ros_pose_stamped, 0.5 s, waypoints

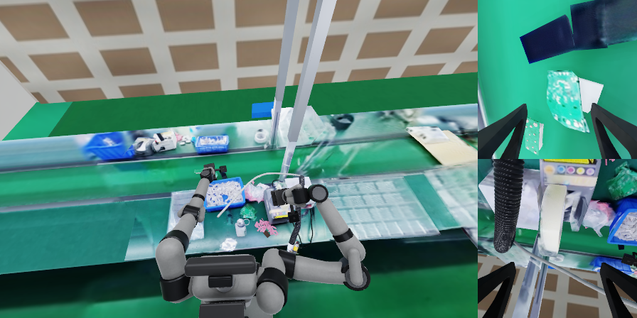R 340 -270 312, 51 -7 -86, -9 99 -13, 89. L 677 124 33, 44 -2 -90, -89 -14 -43, 69. Camera -117 -59 1160, 63 0 -78, -4 -100 -3
right_pose: {position: {x: 0.3396, y: -0.2699, z: 0.3123}, orientation: {x: -0.062, y: 0.962, z: -0.053, w: 0.262}}
right_gripper: {position: 0.0895}
left_pose: {position: {x: 0.6771, y: 0.1243, z: 0.0335}, orientation: {x: -0.735, y: 0.640, z: -0.175, w: 0.141}}
left_gripper: {position: 0.0686}

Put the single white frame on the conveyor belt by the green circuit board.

right_pose: {position: {x: 0.3396, y: -0.2699, z: 0.3123}, orientation: {x: -0.062, y: 0.962, z: -0.053, w: 0.261}}
right_gripper: {position: 0.0893}
left_pose: {position: {x: 0.6550, y: 0.1384, z: 0.0913}, orientation: {x: -0.721, y: 0.671, z: -0.133, w: 0.107}}
left_gripper: {position: 0.0695}
